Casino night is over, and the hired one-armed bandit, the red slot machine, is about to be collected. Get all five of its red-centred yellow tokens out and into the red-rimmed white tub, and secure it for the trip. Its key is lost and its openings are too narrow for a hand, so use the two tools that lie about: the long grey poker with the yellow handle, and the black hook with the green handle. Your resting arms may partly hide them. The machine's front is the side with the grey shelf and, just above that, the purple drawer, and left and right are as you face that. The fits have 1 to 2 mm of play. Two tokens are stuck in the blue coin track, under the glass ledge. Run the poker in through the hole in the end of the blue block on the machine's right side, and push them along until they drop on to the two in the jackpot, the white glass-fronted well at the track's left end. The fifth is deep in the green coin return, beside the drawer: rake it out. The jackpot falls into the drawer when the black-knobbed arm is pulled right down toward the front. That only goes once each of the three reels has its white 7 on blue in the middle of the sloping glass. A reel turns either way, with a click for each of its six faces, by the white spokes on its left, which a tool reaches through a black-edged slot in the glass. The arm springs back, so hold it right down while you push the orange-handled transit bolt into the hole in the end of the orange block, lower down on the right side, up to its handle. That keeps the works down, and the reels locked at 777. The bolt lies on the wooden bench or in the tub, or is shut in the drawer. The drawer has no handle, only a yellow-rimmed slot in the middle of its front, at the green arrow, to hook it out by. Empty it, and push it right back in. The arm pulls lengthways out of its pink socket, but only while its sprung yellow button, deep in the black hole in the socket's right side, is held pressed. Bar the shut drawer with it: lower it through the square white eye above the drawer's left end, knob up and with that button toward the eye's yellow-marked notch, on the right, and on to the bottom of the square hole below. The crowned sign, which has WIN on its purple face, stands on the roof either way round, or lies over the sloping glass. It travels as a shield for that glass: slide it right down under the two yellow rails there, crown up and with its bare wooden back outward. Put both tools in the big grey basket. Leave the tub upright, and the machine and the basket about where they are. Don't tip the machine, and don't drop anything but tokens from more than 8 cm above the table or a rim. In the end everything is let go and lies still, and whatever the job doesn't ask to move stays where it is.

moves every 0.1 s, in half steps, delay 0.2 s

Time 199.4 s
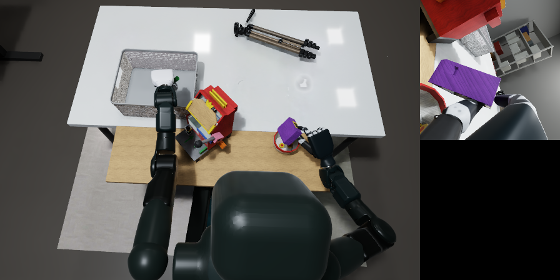C567 R583743369427512567521410539009e630733268 L458740422518583553458458581017e460723322

R449528463513478472496 L501554506
R442522464511482472496 L500552504
R456510474508486480496 L499536503
R454506474508486480496 L499534503
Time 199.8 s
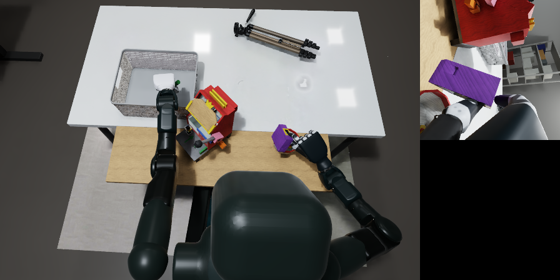C567 R573744362423525559492405530009e632729268 L458751424518583553458458581017e460723322

R445506469513486476496 L499536507
R448504470510486480496 L500534504
R447502473508488480496 L498518501
R440500469511488477496 L498504501
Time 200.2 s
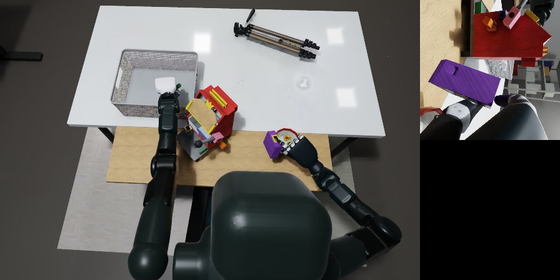C567 R562746356422532553476405522009e632729269 L458758425519583552458459581017e460723322

R440496467512486479496
R440492469510488480496 L498500501500498500520
R439492470512488479496 L496500502500498500520
R434488465512486479496 L496500502502498499510
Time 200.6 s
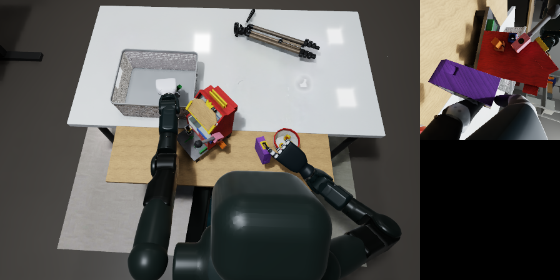C567 R551746350423541549460409513009e632728271 L458760425519584552458459581017e460722322

R433486468512488479496e486510518 L496476495501498497505
R429482468512488479496e481514525 L497452488
R425484465510488480496 L497438490
R451486477508492489496 L502462495
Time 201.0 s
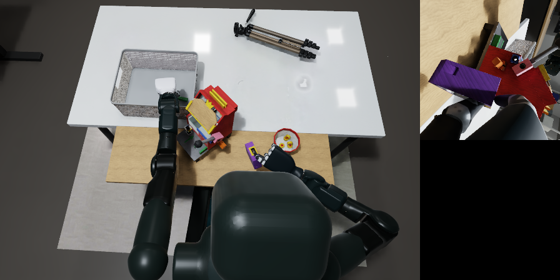C567 R539745343427550547445417503009e631729274 L458756425519583552457459581025e460723322

R449484478508490489496 L501464493
R441490475510490480496 L501456484
R426482467514486478496 L499440485
R450480480510490488496 L501460493
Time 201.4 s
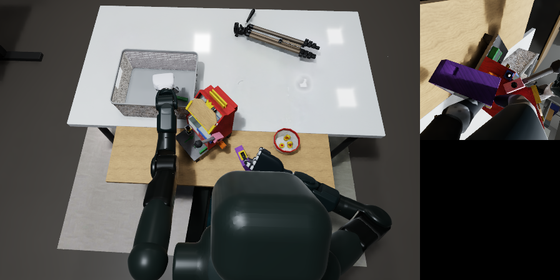C567 R529743338431556546435424496009e627730279 L458747423520583552456460580025e460724322

R448480481510490488496 L500460487
R440488478510490480496 L500448473
R426480471513486480496 L500436473
R421472474517486481496 L486464462505506496500
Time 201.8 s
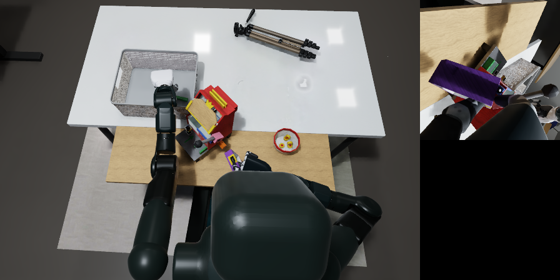C567 R519742334437563545426433489008e621731287 L458737420520583552456460581025e460724321

R416476474518486478496 L473492449506512490500
R422474476515484481496e421460598 L459514447504510489500
R426474480514484484496e421444598 L447534446504508489496
R432470493517486481496 L449540445507512488500
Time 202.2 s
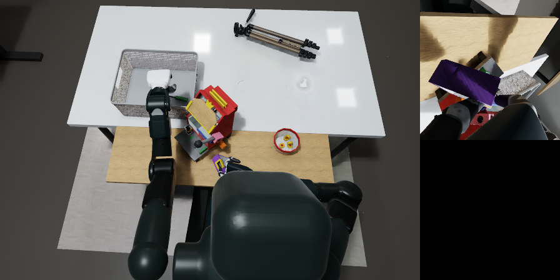C567 R506741328444569546417448479008e609731301 L457729412526580554460458582025e456728318

R429472492517488481496 L441546442507510488500
R448480490514490487496 L452540461501504493500
R449488491512488488496e437440553 L456534459504504494500e443532452
R448498499514488482496e430426557 L461528452508512489500e428534439
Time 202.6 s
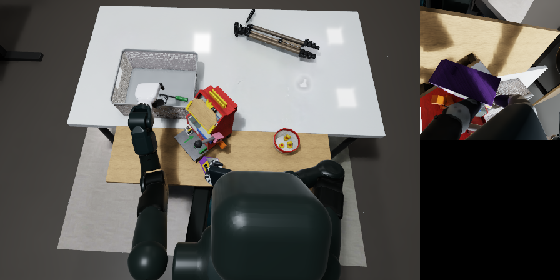C567 R495738326450572547413460469008e595722316 L449735402537575555463458583025e448738310

R444488509519488480496 L440542440507510492500
R456482506514492489496 L449540456
R461496506514492487496e442438531 L458534456500504496495
R459508511515490480496e434426530 L467528450505512491495e428514435
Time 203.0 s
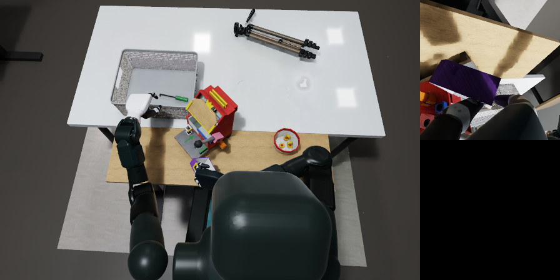C567 R486738325455575549412472462008e583712324 L442740394546569556467455583025e437744300

R450498520519488480496 L449536440505510491500e411510419
R460490515514492489496 L448542452
R465506515514492487496e448444512 L457540452495506498500
R465518524516490483496e444436512 L467534447499514494500e436494438
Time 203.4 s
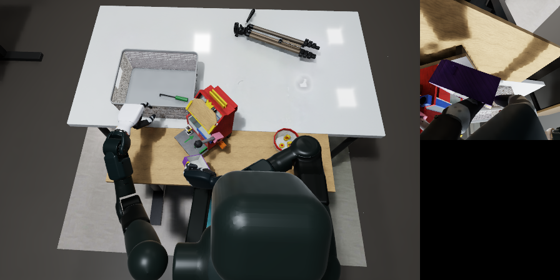C567 R479740327461576552412485455008e572702328 L436744386554564555470454583023e426746289

R458512536522488481496 L451538441501512493500e424486426
R468498527516492488496 L456540455496506500500
R470514530518492487496 L475528476494500501500
R466532543521488483496e444460499 L496508493
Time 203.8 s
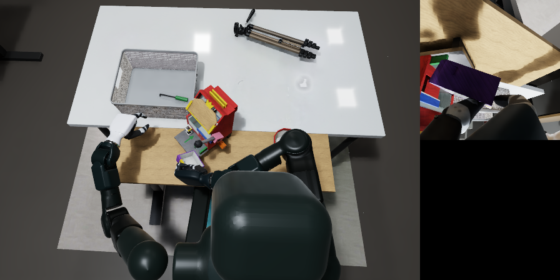C567 R473743331465575556414498449008e562693330 L430749377561560551475453585023e416746279

R467534547521490483496e440456496 Le466480485
R465522552524490486496 Le460474482
R464526553523488489496 L493508495
R472544556524490486496 L496506495
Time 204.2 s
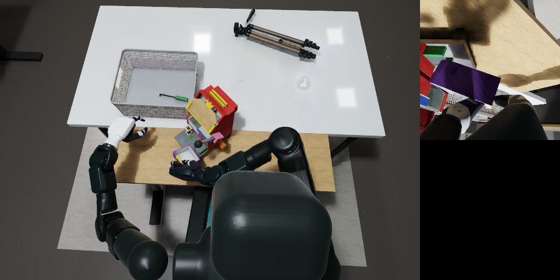C567 R467750338469572562418513444008e554689330 L429750376562560551475454585023e412744276

R483530537515494490496e458494492
R484532532514494493496e463498492 Le473480491
R483530537517492494496 Le468476489
R484532541517494494496 L493506495
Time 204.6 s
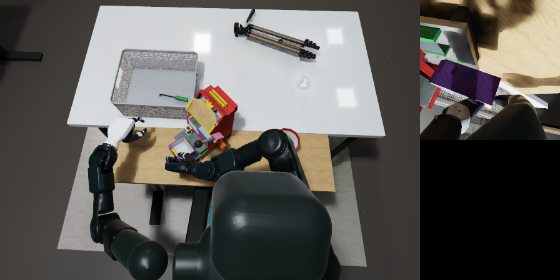C567 R463757346470567568423526441008e546689328 L429750375561561550475454585023e409742274

R488532530513496496496 L494504496
R491530522509496496496
R495520512505498497496 Le481484494
R500514513 Le477480493
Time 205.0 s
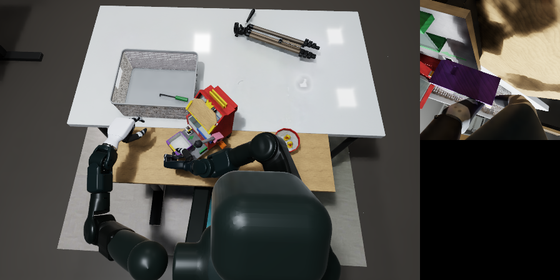C567 R460762353469561573427534441008e542691327 L429751375561561550476454586023e405739273

R504514513 L494504496
R510514515504500500496 L495504498
R510512515
R511514514
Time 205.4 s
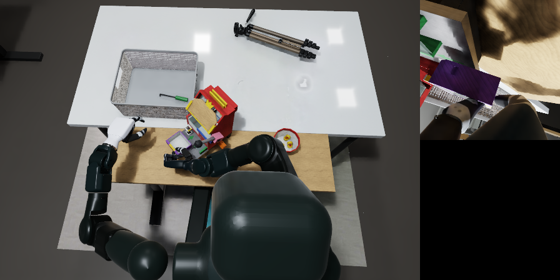C567 R460765355469560574428536441008e541693326 L429750375561561550476454586023e403737273

R511512517 Le485484496
R510510515 Le482482495
R508506512 L495504498
R505504506
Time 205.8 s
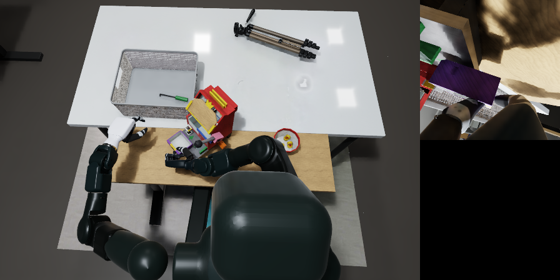C567 R460767356468559574428536440008e541695326 L429750375562560550475454585023e402736272

R504502505
R504502507
R504502507
R505500506
R504500505
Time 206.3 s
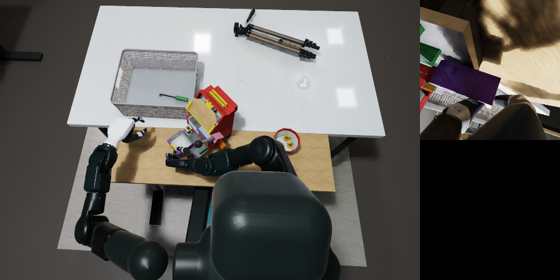C567 R461767357468559574428536441008e542696326 L429751375561561550475455586023e401735272

R503500505
R504500507
R505500506
R504500505
R503500505
R504500507
R512504510499494503496
R520510515495488507496
R534510528495494504496
R540508536
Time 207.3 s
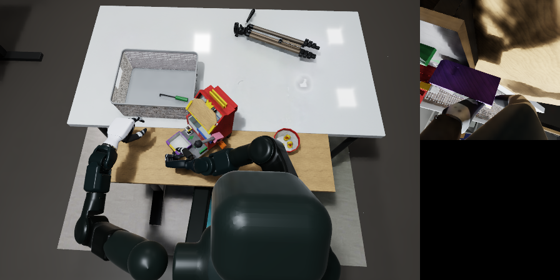C567 R460767355463560571430533436008e543696327 L429751375561561550475455586023e401735272

R534506528501500497496
R521504516
R521504516
R521504516
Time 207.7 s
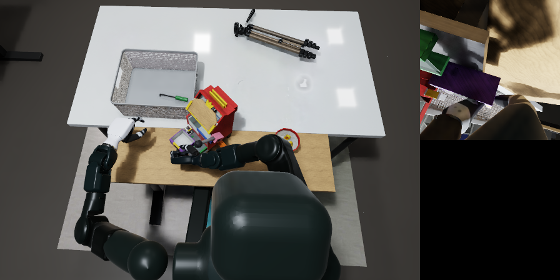C567 R464768359460561569431530434008e547696328 L429751375561561550475455586023e401735272

R522504518504500498496
R524504517
R521504516
R515504513
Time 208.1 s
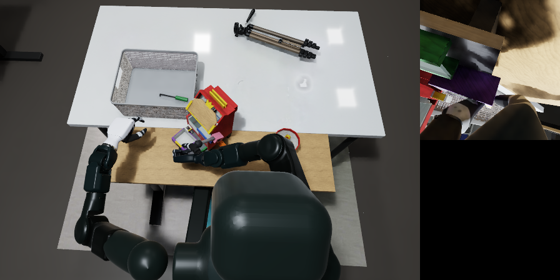C567 R466768360460561569432530433008e549696328 L429751375561561550475455586023e401735272

R511504508
R508504507
R508504507
R508504507
R508504507
R508504507
R506504504
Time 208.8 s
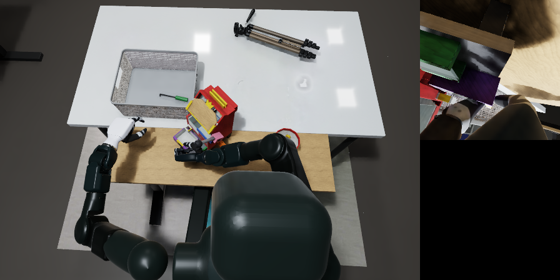C567 R467768361460560569432531434008e550696328 L429751375561561550475455586023e401735272

R506504504
R506504504
R506504504
R506502504
R506502504
R506502504
R505502502
R504502503
R504502503
hold
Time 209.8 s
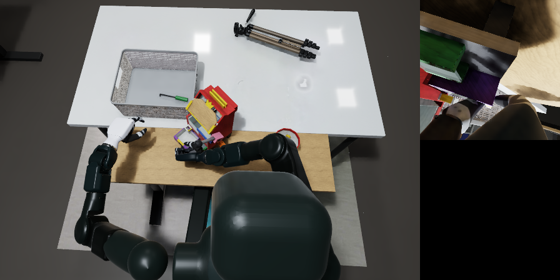C567 R468768362460560569432531434008e551696329 L429751375561561550475455586023e401735272

R509502505
R516502510
R518502505
R517502498
R512502505500510500496
R506502513500516500496
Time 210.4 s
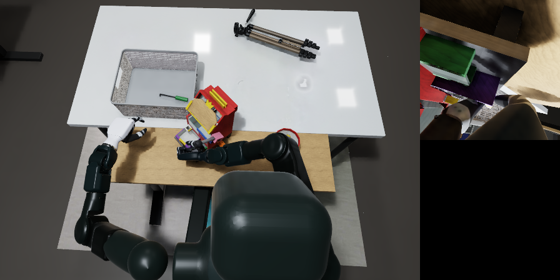C567 R470768363461560570432531434008e552696329 L429751375561561550475455586023e401735272

R503502510499512498496
R503502505
R506500508501502497496
R508500512
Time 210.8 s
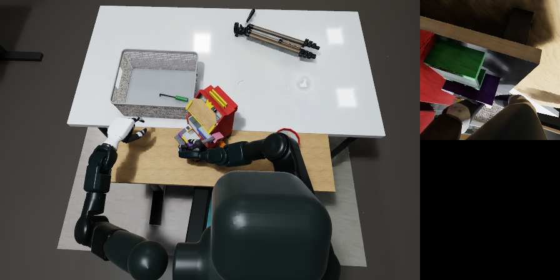C567 R472768365466560572427532439008e552696329 L429751375561561550475455586023e401735272

R507500510
R504500507
hold
hold
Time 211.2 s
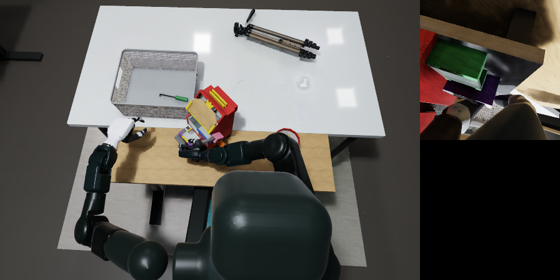C567 R472768366466560572427532439008e552696329 L429751375561561550475455586022e401735272

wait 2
R504500503
R506500504
R504500505
R504500503
R504500503502500499514
R504500503502500499514
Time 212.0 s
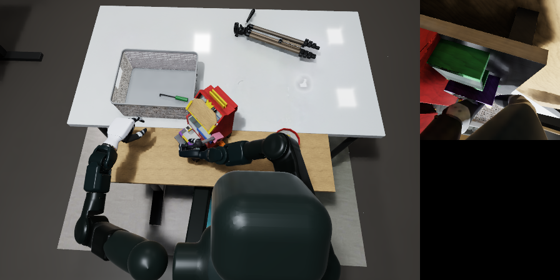C567 R472768366466560572427532439008e553696329 L429751375561561550475455586022e401735272

R504502503500502500507
hold
hold
hold
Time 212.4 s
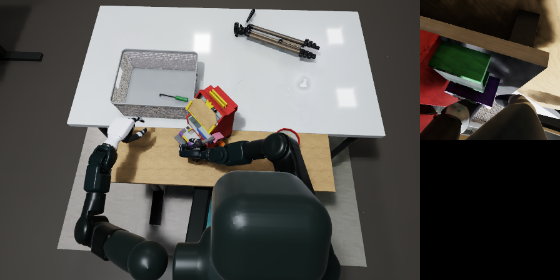C567 R473769366466560572428533439011e553696329 L429751375561561550475455586022e401735272

R497488504507500505500
R494476505514500511500
R493472504516500514500 Le488488499
R495474503516500514500 Le486486498
R497480470505498502500
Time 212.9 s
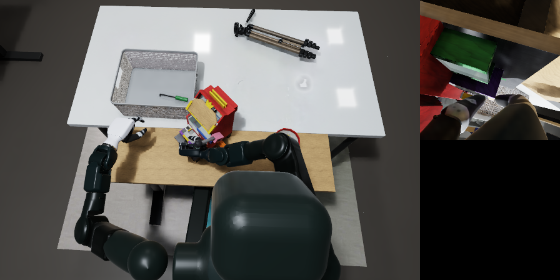C567 R472765368464553577425533442012e553696329 L429751375561561550475455586022e401735272

R497486439494496492500
R492484448495494494500e504478503
R509476464495492489506e516466506 L528508489504500498495
R535482467489492481506 L554516478505500497495
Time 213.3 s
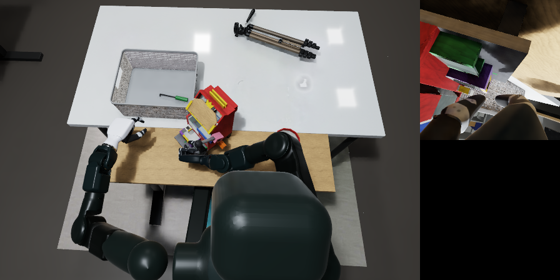C567 R472763361463552577426533442012e554695329 L428751375561561550475455586022e400733271

R541480469489490481505 L566526472503502496500e521532474
R539472474491490482506 L566530466505502497494
R542476473489492478506 L563528460509504500494
R539478474490492480500 L559530458508504498500
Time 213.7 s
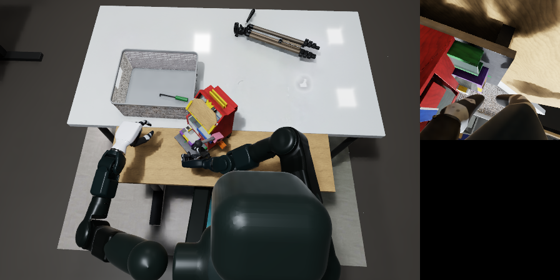C567 R477762353466562570434537435015e557687330 L437753372562558553474452584016e402738268

R540480476490490480505 L557532457510506497500
R544484476488490479505e498430492 L559530456513508498500
R541484480489490481505e493432490 L557532457511510499500
R536480482491488482506 L563536469509512496490
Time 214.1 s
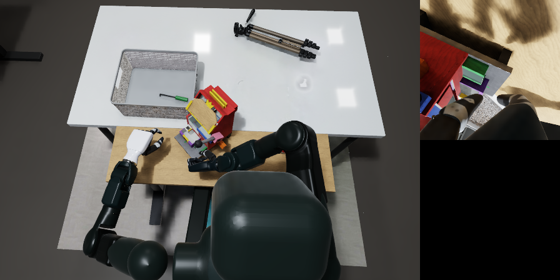C567 R486761346472574561443539427017e559677330 L448757365563554556476445580012e407744262

R537482480489488481506 L566538481511514495490
R540490483490490480500 L562538485510514493500
R549492481487490477506e484446486 L560542500507512492500
R558496474482488473505e478444482 L557546517505510493500e526512536
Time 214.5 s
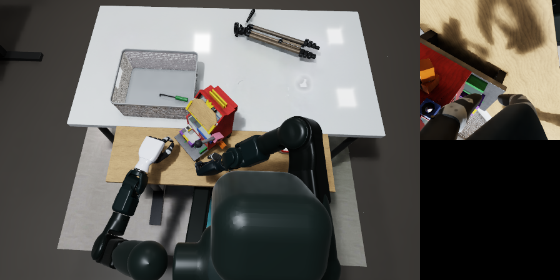C567 R493761341478582553454538420020e559668329 L458762360568548555481439577000e412748258

R557494479484484472506 L540530514502506495500e508500534
R552496479484482472506 L519508506
R558504483483484470507 L502498504
R557508484482484471506e469484491 L499498503
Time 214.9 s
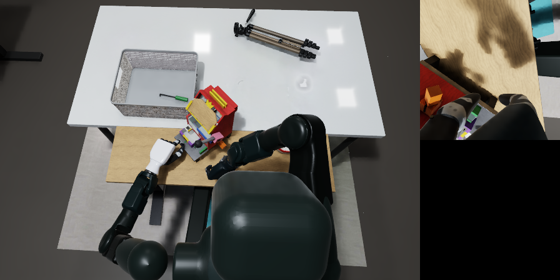C567 R506762335491592538469533411023e557659326 L468770361574543552483437576000e416751261

R557514485482484471506e465494492
R554516487483480470505 Le483486511
R551520486482480471500 Le481484511
R554524487482482471500
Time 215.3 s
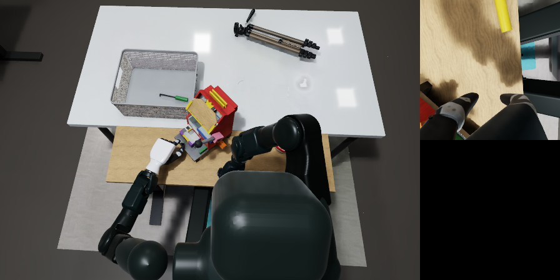C567 R520765331509597524485525404027e553658325 L468770361574542553482437575000e415750262

R531518491489490483500
R526520490489492483500
R534520488486488480500
R535524490489488481500 Le488490508
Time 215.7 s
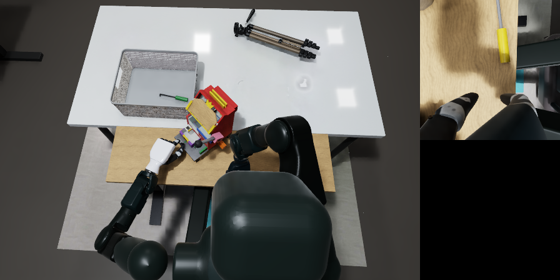C567 R529768329522596515497516401027e548661325 L468770361574543552483437575000e413749263

R515516490493494490500 Le488490508
R514514491493494490500e500524504
R518512496493494490500e501524506
R514516493492496493500
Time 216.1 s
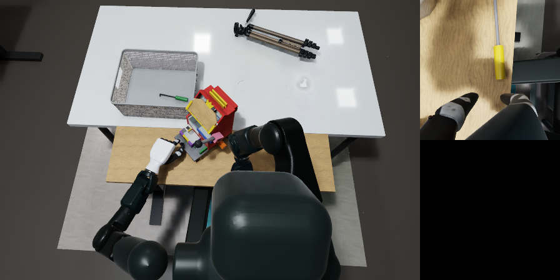C567 R535771328532594511504510401027e546665326 L468770361574542553483437575000e412748264

R513512494494494492500
R513510494494494492500
R511510495495494494500
R511510495495494494500 Le490492507
